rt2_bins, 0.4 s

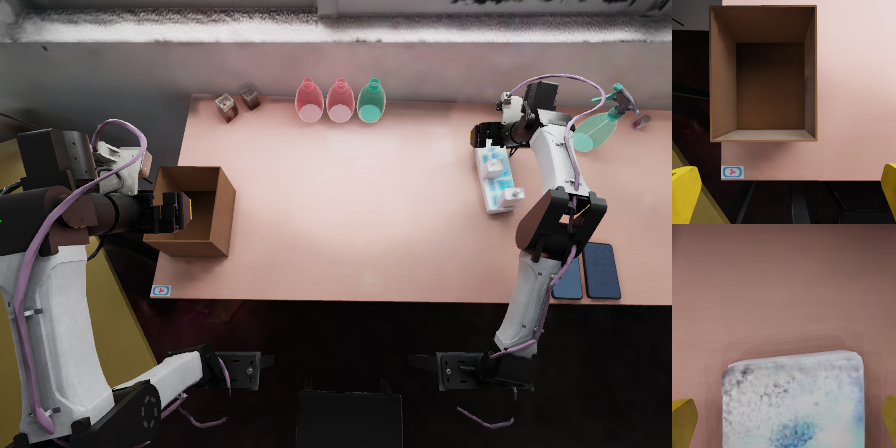R 602 -410 52, 48 3 -88, 4 -100 -1, 94. L 275 353 307, 43 -1 -90, 1 -100 2, 94. Camera 51 36 852, 34 -1 -94, 0 -100 1

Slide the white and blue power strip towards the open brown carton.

0 128 128 116 128 131 128 0 128 128 128 128 128 128 0
